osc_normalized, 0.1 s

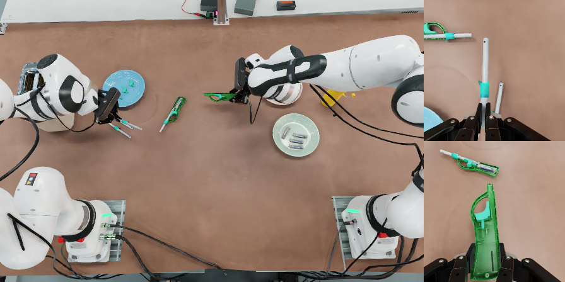R 497 -34 78, 5 55 -83, 100 -9 0, 38. L 392 444 103, -10 -25 -96, -91 42 -1, 8. Camera -40 44 1050, 33 1 -95, -2 -100 -2

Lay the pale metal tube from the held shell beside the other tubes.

[0.000, 0.000, 0.000, 0.000, 0.000, 0.000, 0.99, -0.028, 0.073, -0.050, -0.003, -0.003, -0.036, 0.99]
